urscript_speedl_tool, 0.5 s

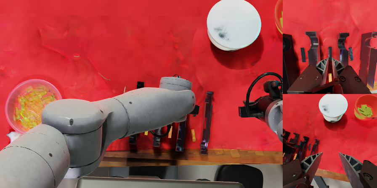R 303 923 151, -4 94 34, 99 0 11, 43. L 98 1070 149, 8 100 5, 98 -7 -18, 9. Camera 1086, 0 98 19, 100 0 0

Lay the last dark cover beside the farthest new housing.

speedl(in_tool([0.000, 0.000, 0.000, 0.00, 0.00, 0.00]), a=5) # right
rq_move(118) # right
speedl(in_tool([0.000, 0.000, 0.001, 0.00, 0.00, 0.00]), a=5) # left
rq_move(238) # left
